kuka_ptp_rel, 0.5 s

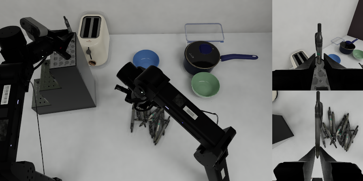R joints 46 118 129 -85 4 69, 313 10 173, 18 16 -97, -37 -90 -22, 10. L joints 5 93 97 -21 43 12, 478 225 364, 75 -61 -24, -63 -78 0, 18. Camera 0 0 902, 44 1 -90, 0 -100 -1

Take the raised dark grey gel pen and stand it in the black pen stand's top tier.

R: PTP_REL {A1 -0.78, A2 -7.47, A3 -5.97, A4 5.00, A5 -2.20, A6 -16.21}
R: GRIP(0.0)
L: PTP_REL {A1 3.09, A2 -4.56, A3 -0.46, A4 -5.52, A5 3.43, A6 1.67}
L: GRIP(25.7)
